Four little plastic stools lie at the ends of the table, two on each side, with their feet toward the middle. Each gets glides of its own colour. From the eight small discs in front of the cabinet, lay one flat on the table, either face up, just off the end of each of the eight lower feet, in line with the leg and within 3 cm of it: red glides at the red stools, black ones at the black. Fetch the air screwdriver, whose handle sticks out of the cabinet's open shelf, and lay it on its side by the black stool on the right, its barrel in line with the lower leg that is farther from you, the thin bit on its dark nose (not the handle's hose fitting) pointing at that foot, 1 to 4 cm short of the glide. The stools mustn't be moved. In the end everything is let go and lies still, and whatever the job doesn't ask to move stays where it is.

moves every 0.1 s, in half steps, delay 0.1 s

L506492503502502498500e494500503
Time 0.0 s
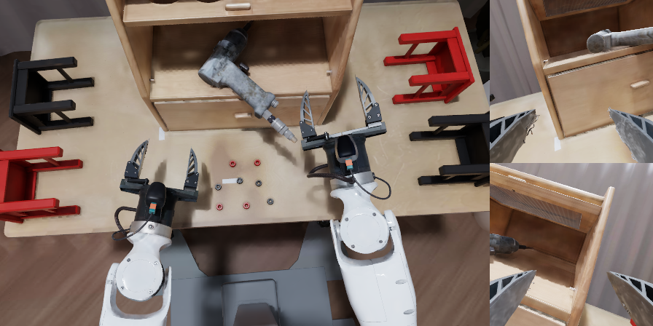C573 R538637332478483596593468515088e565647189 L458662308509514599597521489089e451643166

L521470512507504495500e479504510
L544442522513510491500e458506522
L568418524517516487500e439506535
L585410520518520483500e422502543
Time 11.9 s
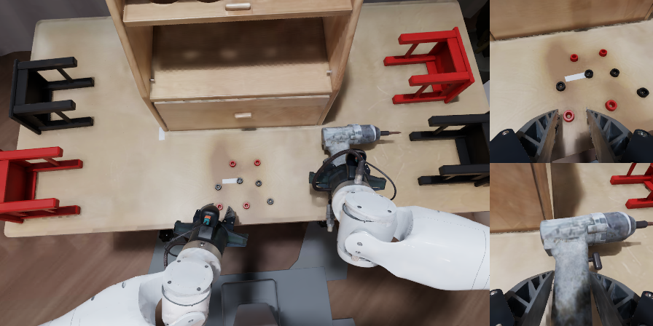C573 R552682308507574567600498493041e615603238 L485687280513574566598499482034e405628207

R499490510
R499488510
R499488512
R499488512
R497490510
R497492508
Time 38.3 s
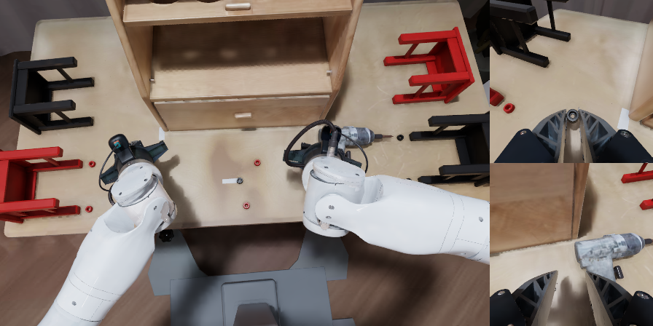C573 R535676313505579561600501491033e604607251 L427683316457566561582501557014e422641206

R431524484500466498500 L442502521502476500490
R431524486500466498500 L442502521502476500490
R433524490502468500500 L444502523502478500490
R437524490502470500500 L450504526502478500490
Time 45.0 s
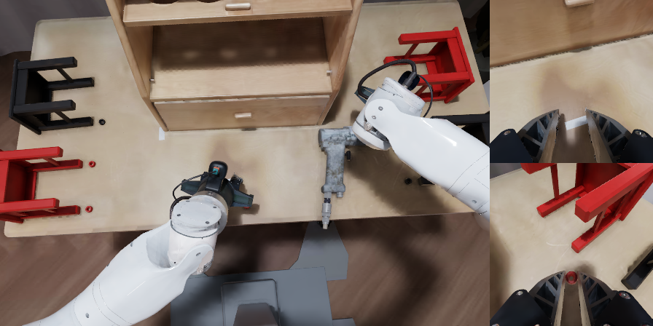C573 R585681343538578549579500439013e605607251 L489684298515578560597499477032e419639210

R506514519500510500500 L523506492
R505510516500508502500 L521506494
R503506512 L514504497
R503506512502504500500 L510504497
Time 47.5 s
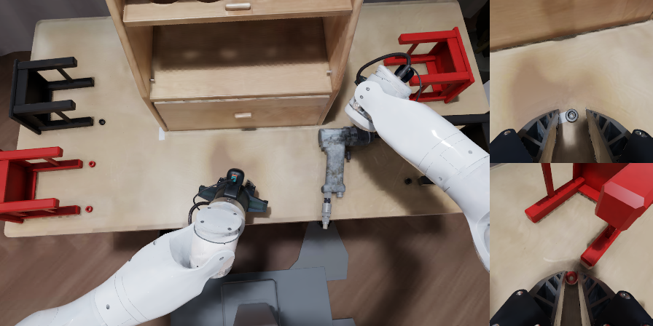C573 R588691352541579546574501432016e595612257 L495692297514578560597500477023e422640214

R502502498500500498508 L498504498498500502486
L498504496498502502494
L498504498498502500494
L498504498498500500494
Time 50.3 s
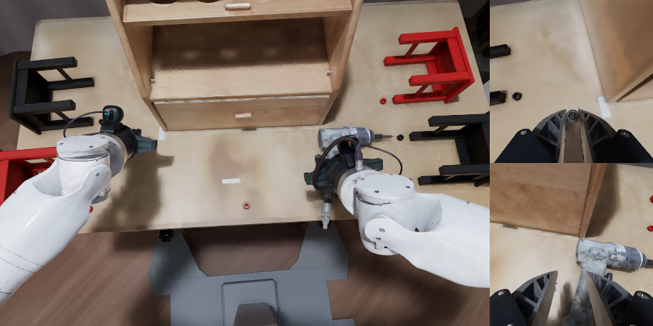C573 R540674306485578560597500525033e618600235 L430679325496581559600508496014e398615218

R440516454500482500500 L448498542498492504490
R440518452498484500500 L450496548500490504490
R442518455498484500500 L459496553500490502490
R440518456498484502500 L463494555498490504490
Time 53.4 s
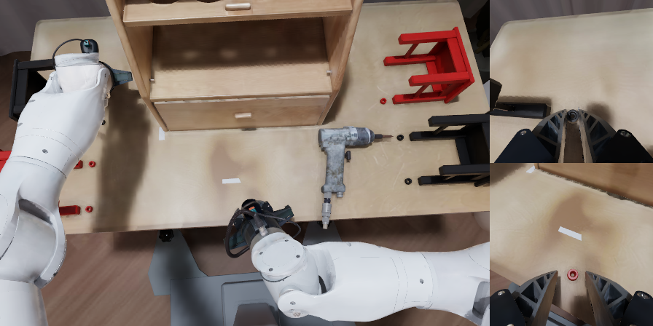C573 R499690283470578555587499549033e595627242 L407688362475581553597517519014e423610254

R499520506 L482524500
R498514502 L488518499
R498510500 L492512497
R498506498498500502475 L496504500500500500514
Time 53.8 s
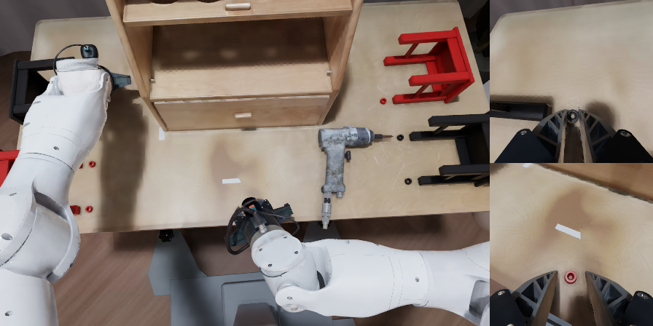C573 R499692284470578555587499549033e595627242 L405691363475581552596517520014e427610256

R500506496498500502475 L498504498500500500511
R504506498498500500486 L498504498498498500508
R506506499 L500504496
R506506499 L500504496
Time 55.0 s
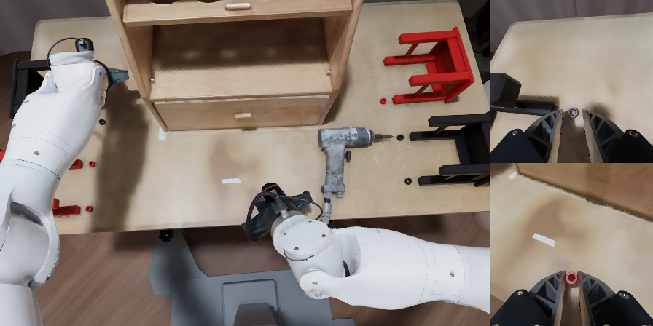C573 R510685290471579554588499548013e604619241 L406682360474581553596516523024e418610250

R541476532500502500500 L524456476511494493500
R544480530500504500500 L533462473515492491500
R549478532500504500500 L534464459519486488500
R546480530 L525472462513490489500
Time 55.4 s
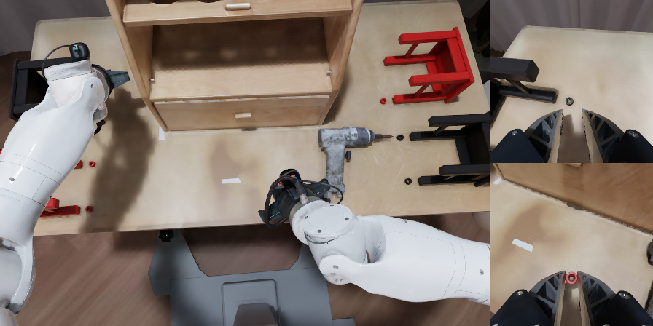C573 R520681297473579555589499546013e610613239 L411675352474577558594507533024e410613240

R543480532502504498500 L527470468511494493540
R551480535 L521468462510494495540
R543484532502504498500 L519476468507496495540e475494470
R549486534502506498500 L514478477504500496532
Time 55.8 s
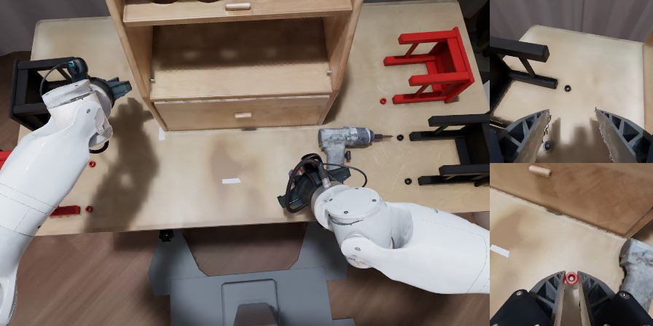C573 R529677303475579556590497544013e615606236 L415670345475575562593500537067e404615232

R553486537500504498500 L510478477502500500520
R549486536502504496500 L508484481500500500508
R545486536502506498500 L505490494
R551488537500506498500 L498496500
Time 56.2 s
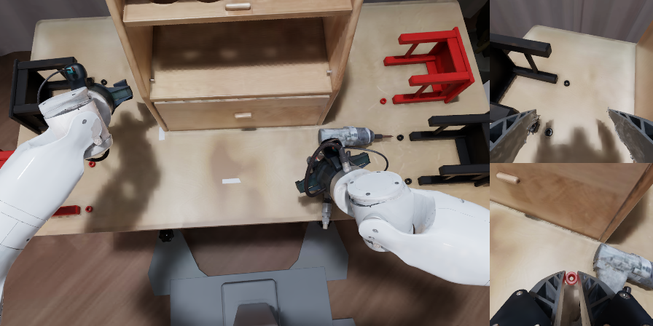C573 R537675309477579557591496541013e618601234 L417668341475574562593500537087e402613230

R549488536502506498500
R545488536502506498500 L500496502
R552490543500506496500 L500496502
R545490538500506496500 L500496502
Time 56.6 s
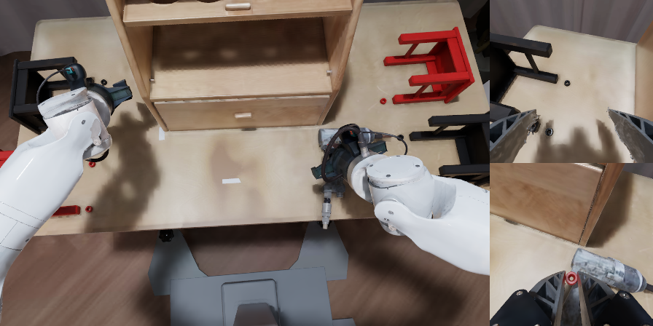C573 R548674316481579558592494538013e619598233 L416668341475574562593500537087e402613229

R545490540502508498500
R546492546502508498500
R544494542502506496500e498506498
R540494544500506496500e496510504
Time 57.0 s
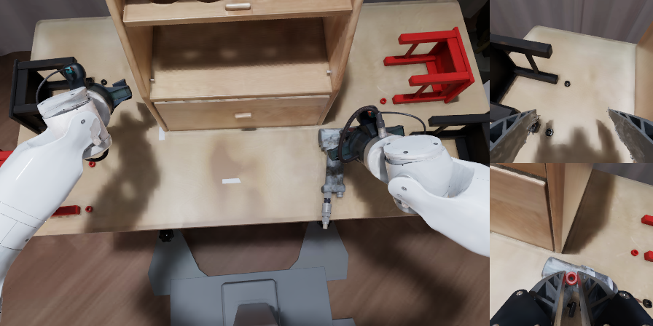C573 R556672325486579560594491533013e619597233 L416667341475574562593500537087e402613229

R540498548500508498500
R536496543502508498500
R532496547502508498500
R533498557500508498500
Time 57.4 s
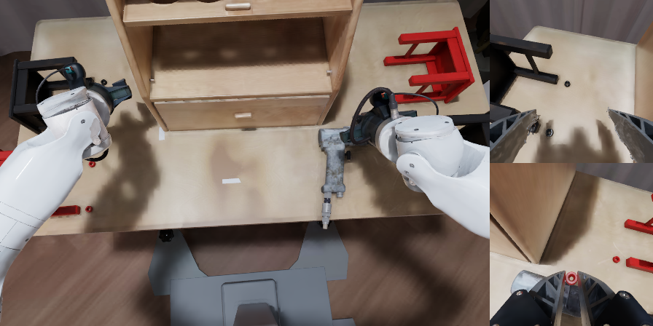C573 R563672333491579560595489529013e618599235 L416667341475574562593500537087e402613229

R530496551500508498500
R529498553502508496500
R529502561502510496500
R524502550502508496500
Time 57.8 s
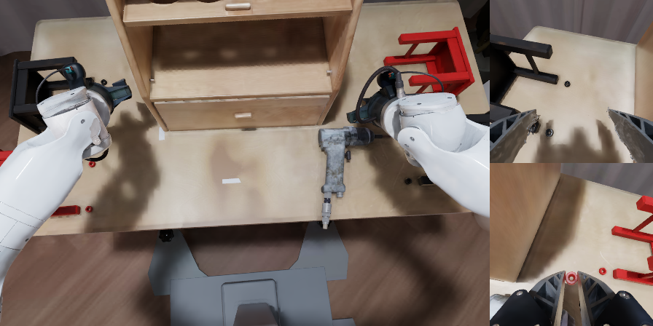C573 R570672344496579561596487523013e614602240 L416667341475574562593500537087e402613229

R521502552500508496500
R523506560500510496500
R519504552502508498500
R520508550500510496500
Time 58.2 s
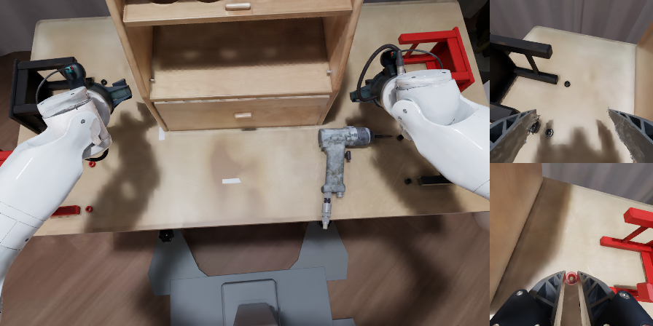C573 R574673355502578562597484517013e609605247 L416667341475574562593500537087e402613229

R521512560501512494500
R515508552502508496500
R519512552502510496500
R519518558500512496500
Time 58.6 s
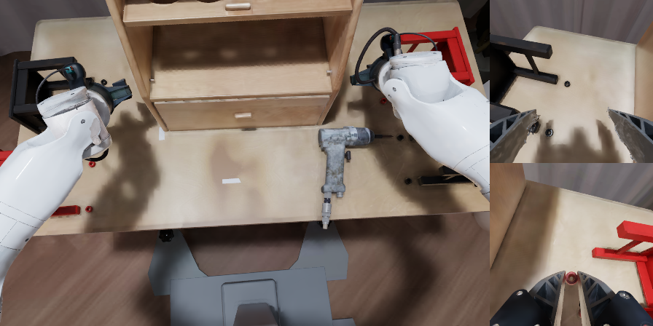C573 R578675365509577563597480510013e601607254 L416667341475574562593500537087e402613229

R512516549500510498500
R517516540502508496500
R515518533502508496500
R510520527500506498500
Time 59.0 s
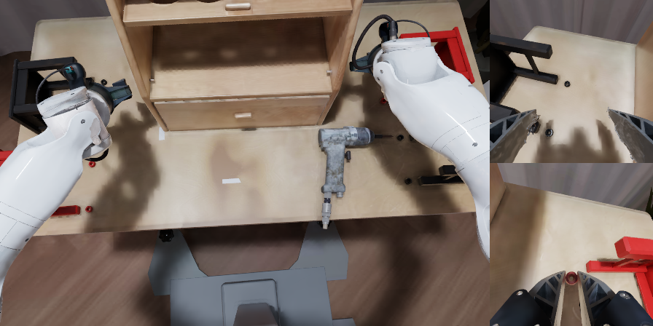C573 R580679374515577562597478504013e593608260 L416667341475574562593500537087e402613229

R510514523500506498500
R509508517
R505508512
R507510509500502498500
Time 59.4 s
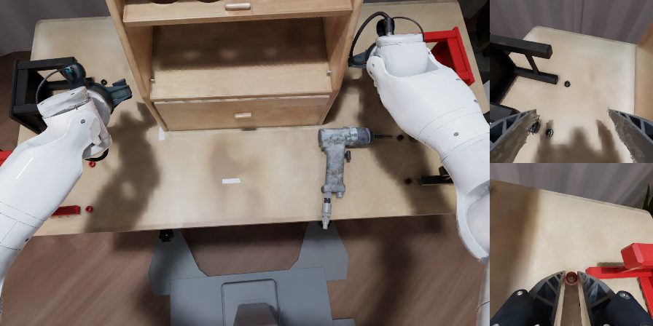C573 R581682377517577562597477502013e588609264 L416667341475574562593500537087e402613229

R505512507
R503512508500502498500
R505510509
R501508506502502500500
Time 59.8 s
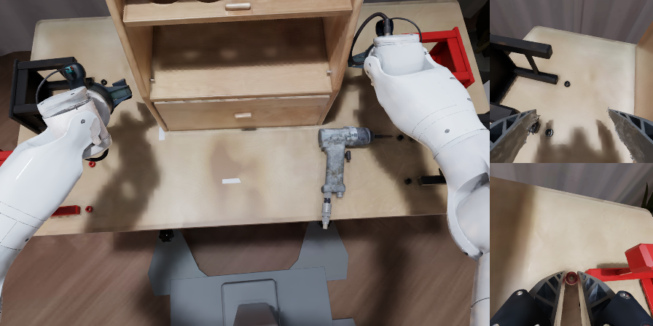C573 R582685379519577561597476500013e585609265 L416667341475574562593500537087e402613229

R502502504
hold
hold
hold
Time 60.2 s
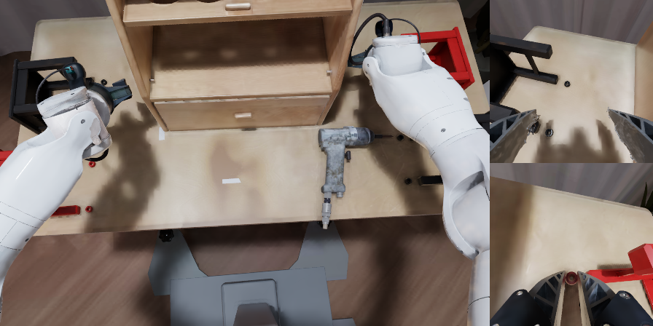C573 R582685379519576562597476499013e584610265 L416667341475574562593500537087e402613229

R504512502
R510526505
R510532501
R510528497498502500500
R504520496
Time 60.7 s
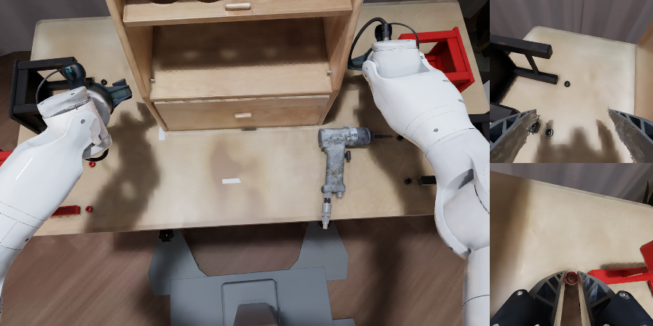C573 R584690380519576562597476499013e581611266 L416667341475574562593500537087e402613229

R502512498
R500506500500500500514
R500504500500500500512
R500502500500498500508
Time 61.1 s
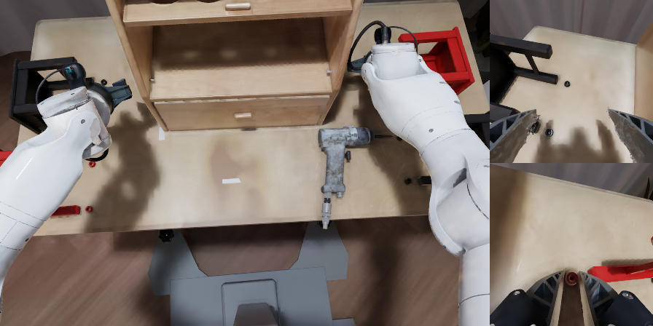C573 R584691380520576562597476498024e580611266 L416667341475574562593500537087e402613229

hold
hold
hold
R498492498
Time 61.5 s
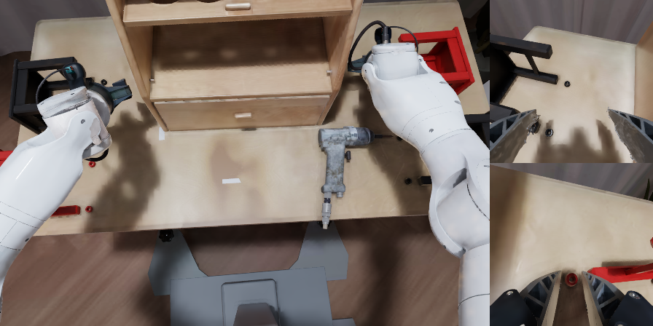C573 R584691380519576562597476499024e581611266 L416667341475574562593500537087e402613229

R498480498
R494468497
R488460499502500502500
R479452492503500508500
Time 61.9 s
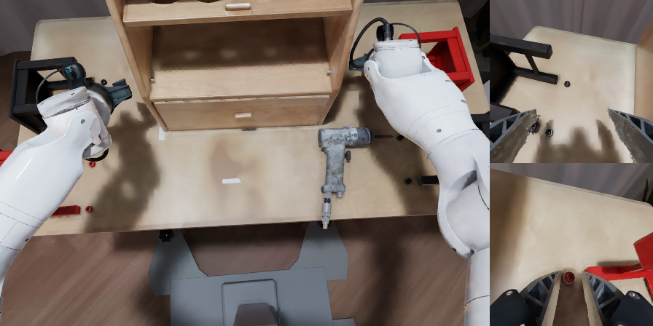C573 R584686379520576561597476499024e585610265 L416667341475574562593500537087e402613229

R475446484503498512500
R473452469505498514500
R470460459507498517500
R470470449504496518500
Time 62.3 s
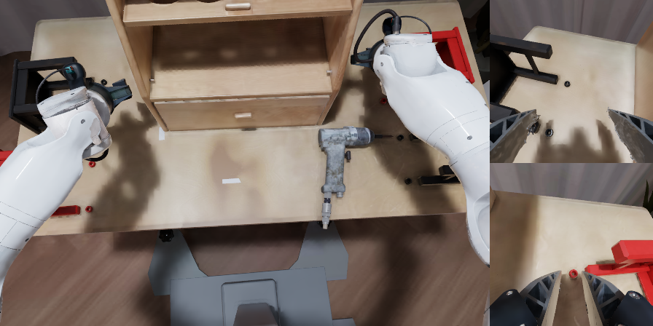C573 R579677373512576564599486498024e595609259 L416667341475574562593500537087e402613229

R473472445506498519500
R476472450507498517500
R476478458505496514500
R483480470503498510500
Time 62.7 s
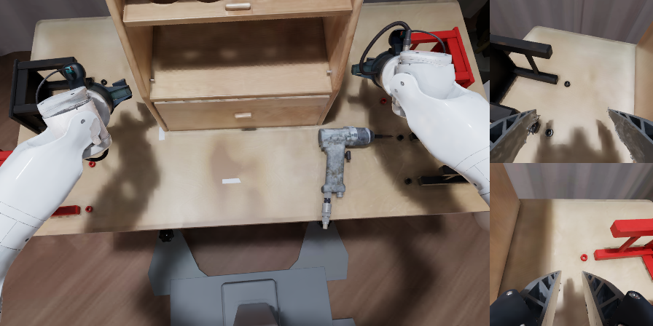C573 R575672364502575567600498499024e604609250 L416667341475574562593500537087e402613229

R486484475502500504540e514506479
R488486479500500500540e510506483
R488490481500498500540
R491490485500498500531
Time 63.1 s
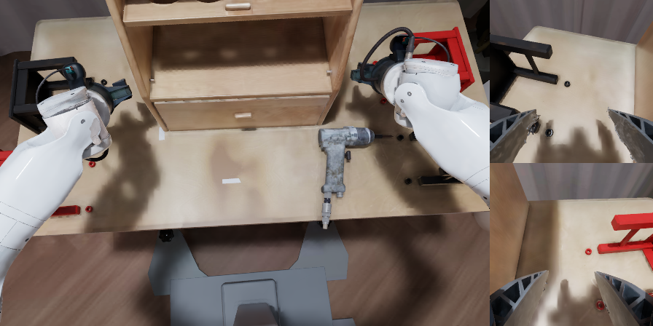C573 R572670359501574567600500499068e607609247 L416667341475574562593500537087e402613229

R495492490500500500520
R495492490500500500508
R495492488
R493492487
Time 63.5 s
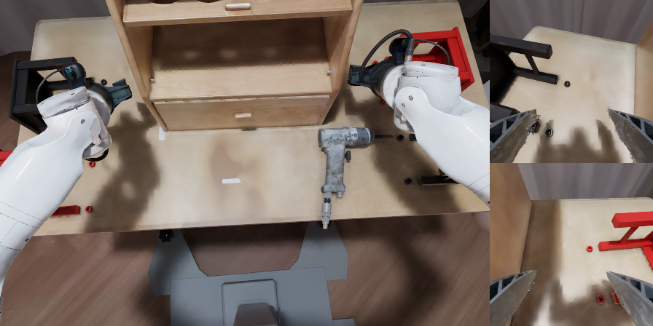C573 R571668357501575566600500499087e608609245 L416667341475574562593500537087e402613229

R495492491
R496496496
hold
hold
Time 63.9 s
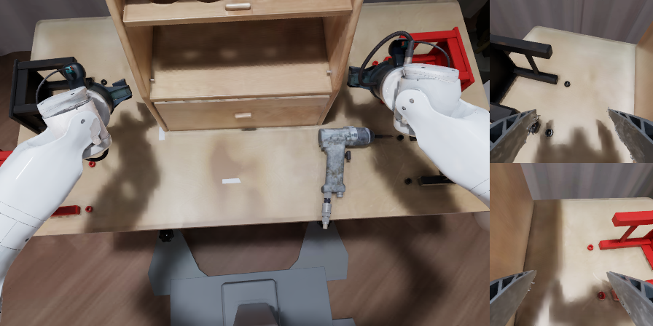C573 R571668356501575567600500499087e609609245 L416667341475574562593500537087e402613229

hold
hold
hold
hold
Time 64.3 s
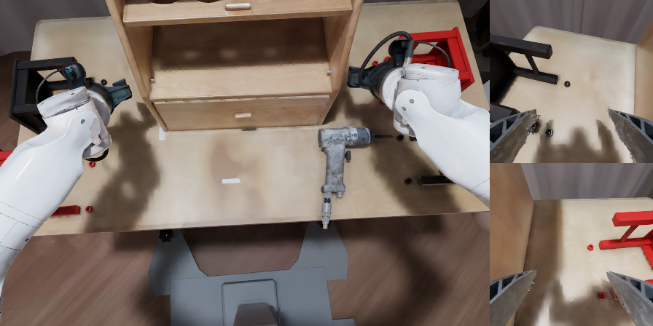C573 R571668356501575567600500499087e609609245 L416667341475574562593500537087e402613229

hold
hold
hold
hold
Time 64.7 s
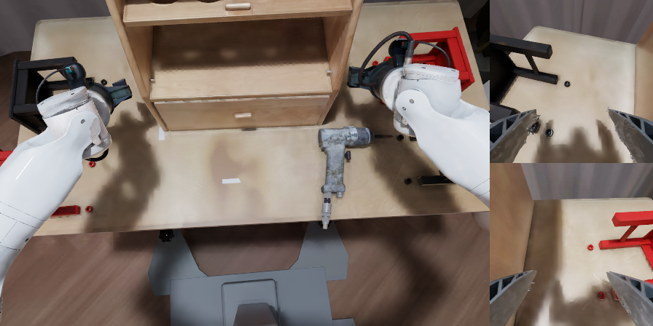C573 R571668356501575567600500499087e609609245 L416667341475574562593500537087e402613229

hold
hold
hold
hold
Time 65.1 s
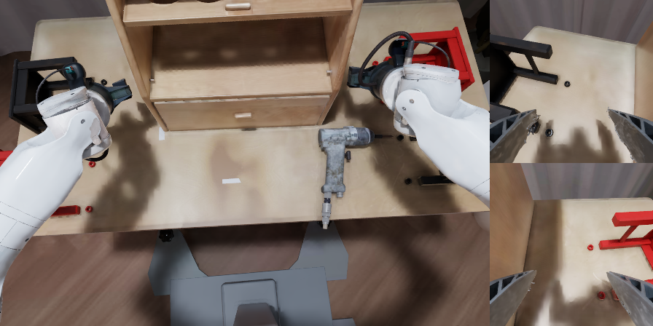C573 R571668356501575567600500499087e609609245 L416667341475574562593500537087e402613229

done
